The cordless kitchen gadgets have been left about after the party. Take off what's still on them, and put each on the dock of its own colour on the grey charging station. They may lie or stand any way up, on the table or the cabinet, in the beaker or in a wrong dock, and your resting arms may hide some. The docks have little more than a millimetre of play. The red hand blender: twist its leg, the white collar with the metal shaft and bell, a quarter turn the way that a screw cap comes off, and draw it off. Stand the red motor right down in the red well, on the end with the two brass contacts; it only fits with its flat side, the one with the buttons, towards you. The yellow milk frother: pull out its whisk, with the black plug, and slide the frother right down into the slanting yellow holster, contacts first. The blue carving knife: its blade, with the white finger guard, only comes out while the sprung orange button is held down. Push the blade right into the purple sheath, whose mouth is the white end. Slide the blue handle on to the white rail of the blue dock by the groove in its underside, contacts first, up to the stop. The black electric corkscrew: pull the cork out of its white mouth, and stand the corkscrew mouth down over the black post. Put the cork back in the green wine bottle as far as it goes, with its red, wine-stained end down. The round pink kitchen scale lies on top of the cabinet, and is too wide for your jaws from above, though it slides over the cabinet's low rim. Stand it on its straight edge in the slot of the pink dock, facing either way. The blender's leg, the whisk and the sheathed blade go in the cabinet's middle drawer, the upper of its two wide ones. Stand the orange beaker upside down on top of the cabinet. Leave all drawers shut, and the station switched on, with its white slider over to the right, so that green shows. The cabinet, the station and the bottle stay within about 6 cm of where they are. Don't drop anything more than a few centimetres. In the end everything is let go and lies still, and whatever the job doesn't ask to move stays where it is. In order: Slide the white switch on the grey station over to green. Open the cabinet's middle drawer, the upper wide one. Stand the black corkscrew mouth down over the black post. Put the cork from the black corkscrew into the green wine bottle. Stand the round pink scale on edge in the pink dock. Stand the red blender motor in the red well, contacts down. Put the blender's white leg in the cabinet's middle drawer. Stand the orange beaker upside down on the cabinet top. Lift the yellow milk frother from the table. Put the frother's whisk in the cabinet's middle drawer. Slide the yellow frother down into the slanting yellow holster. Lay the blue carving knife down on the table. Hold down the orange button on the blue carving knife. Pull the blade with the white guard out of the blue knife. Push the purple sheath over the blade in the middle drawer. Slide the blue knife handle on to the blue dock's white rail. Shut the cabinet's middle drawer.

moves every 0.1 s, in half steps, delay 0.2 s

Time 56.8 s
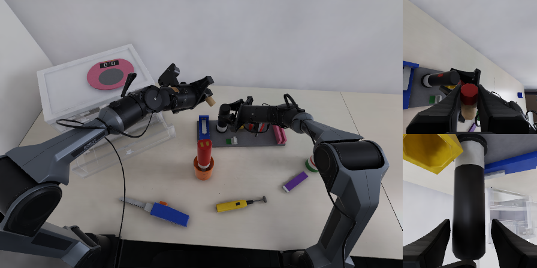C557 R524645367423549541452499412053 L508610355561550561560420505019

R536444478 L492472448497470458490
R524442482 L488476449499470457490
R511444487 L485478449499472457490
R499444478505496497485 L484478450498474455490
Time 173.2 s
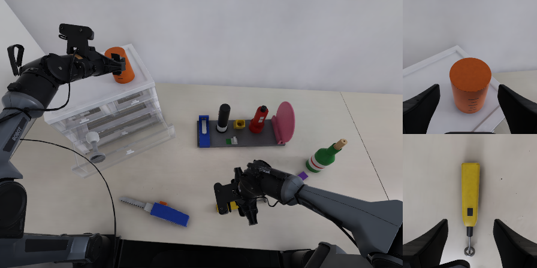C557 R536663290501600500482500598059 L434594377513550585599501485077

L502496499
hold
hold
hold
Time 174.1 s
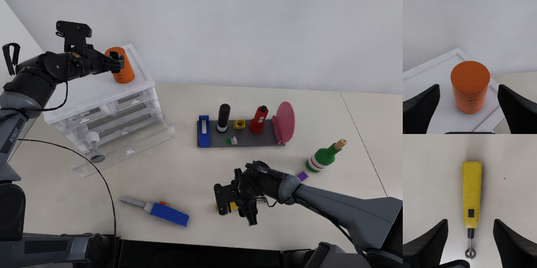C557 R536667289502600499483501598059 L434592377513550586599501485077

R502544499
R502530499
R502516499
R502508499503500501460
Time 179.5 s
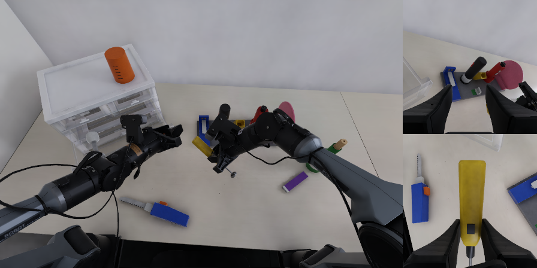C557 R511634318444582511546520586026 L486617329555537575580450466043

R461452562495536532490 L532500492498504492500
R461448565494538535490 L519504497
R461446565493538536490 L508502502
R464450563494536535490 L506500503
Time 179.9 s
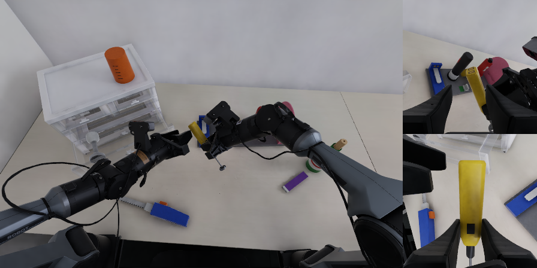C557 R505627326435574518556530577026 L491617326559534573576447463043

R473464551496528525490 L506502503
R478470544496524523490 L506500503
R480474538497522520490 L504500503
R479474537496520518490
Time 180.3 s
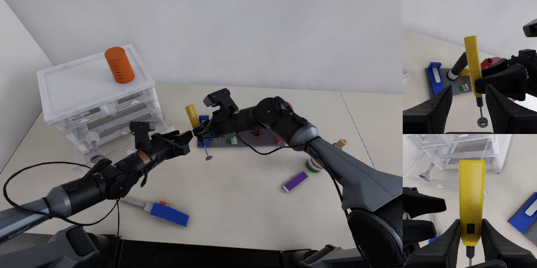C557 R500620333428564526561541567026 L492617326559534573576447463043

R482476533497518515490
R485480527498514513490
R487484523500512512490
R487486523500512512490
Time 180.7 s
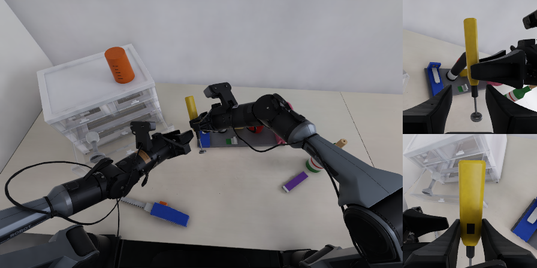C557 R498617337426560531563547561026 L492617326559534573576446463043

R487486523500512512490
R487486523499512510490
R489486522499512510490
R492490518499510507490
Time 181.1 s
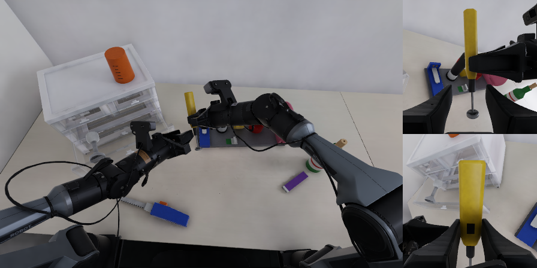C557 R496615339424557533563550559026 L492617326559534573576446463043

R494494515500508504490
R495496512502506504490
R497498511
R497498511
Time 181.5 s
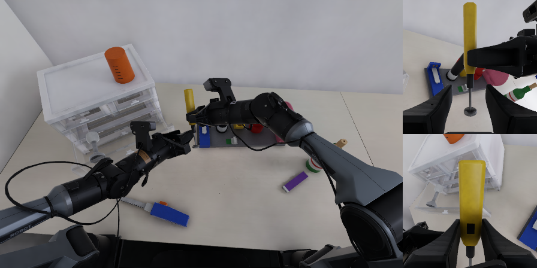C557 R496614340424555535564552557026 L492617326559534573576446463043

R497500511
R498500508
R498500505
hold
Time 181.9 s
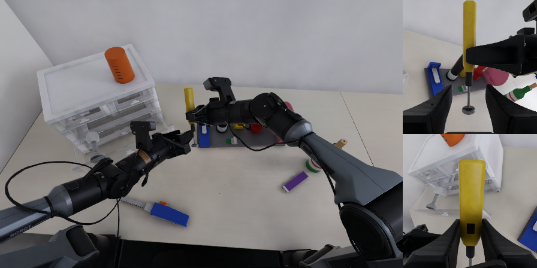C557 R495614341424554536565552556026 L492617326559534573576446463043

hold
hold
hold
L509508513
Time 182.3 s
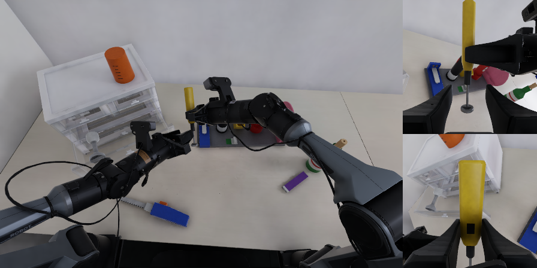C557 R495614341424554537565552556026 L492617326559534573576446463043

L517516523
L517514523
L514510522503498496500
L513506523
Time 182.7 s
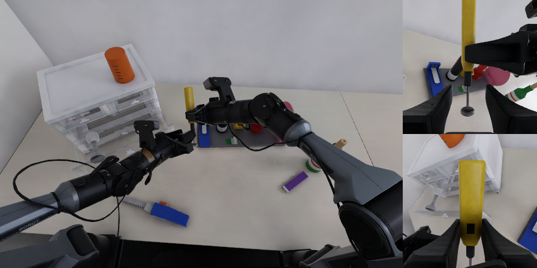C557 R495614341424554537565552556026 L495619328559534573576447463043

L511506524
L508504518
L507504517
L506504515
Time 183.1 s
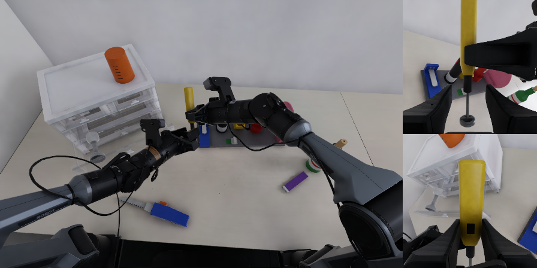C557 R495614341424554537565552556026 L497621331559533573576447463043

L507504517
L507504517
L503502514
L500500509
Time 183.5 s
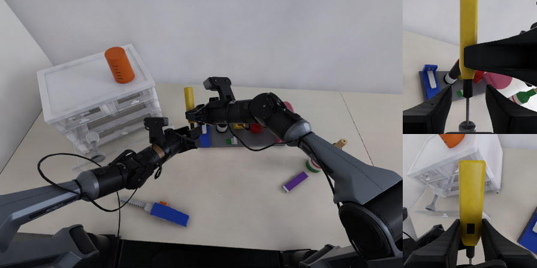C557 R495614341424554537565552556026 L499622333559533573576447463043

L497500506
L496498505500500500460
L497498504500500500460
L496500502500498500472
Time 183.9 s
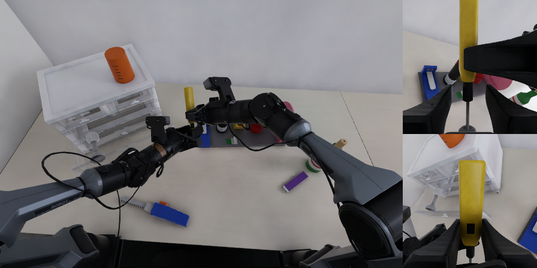C557 R495614341424554537565552556026 L499622334559533573576447462029

L498500501500500500490
L498500501500500500490
L498500501500500500490
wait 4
R504496503 L500506496498500501490
R506492506501502502490 L502512492496502502490
R506490511502504504490 L503516489495502503490
R507486512504504503490 L502520487494502506490
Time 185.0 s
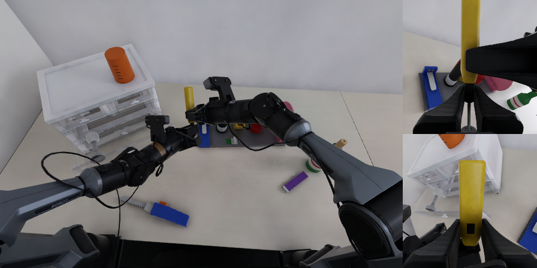C557 R495614341424554537565552556026 L499622335559533574576447463011

R509482516505506504490 L503524485492504507490
R511478519505508504490 L504528482492504507490
R512480521505508504490 L504528482492504507490
R510480522505508504490 L504528482492504507490
R511478524504506503490 L505530479492504507490
R509476525504506503490 L504532477492504507490
R510474526505508504490 L504534475492504507490
R510476526506508503490 L505536472492504507490
R511474528505508502490 L507538471493504508490
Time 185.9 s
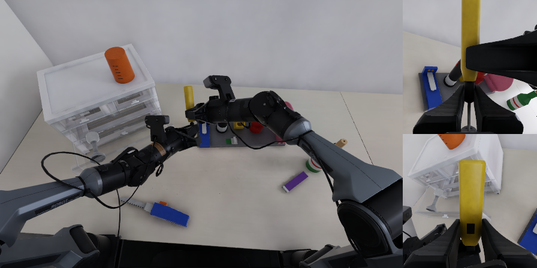C557 R495613342424554537564553556026 L499622334559533574576446463011

R506478524504506503490 L504532477494502506490
R506488519 L500526484
R505494518 L498522485
R505498513 L499518489
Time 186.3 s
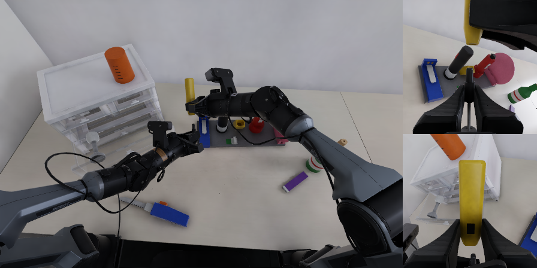C557 R495609345424551540564552556026 L500626331560536571576447463011

R506500506 L498512492
R506504503 L499510494
R505504502 L499510494
R505504502 L497510495
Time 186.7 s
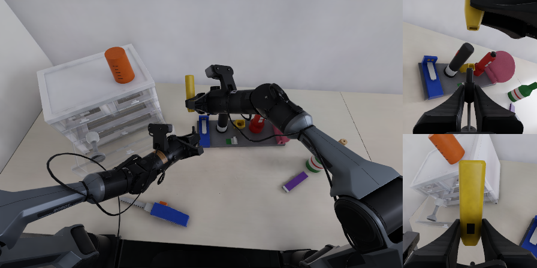C557 R495608347424550541565552555026 L500627330560536571576447463011

R505504502 L497510495
R505504502 L498508496
R503502501 L499504498
hold
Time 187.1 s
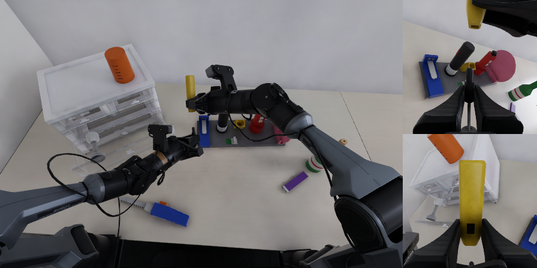C557 R496608347425551541565552555026 L500628329560537571577447463011

hold
hold
L484500513496498505490
L469498526490494508490
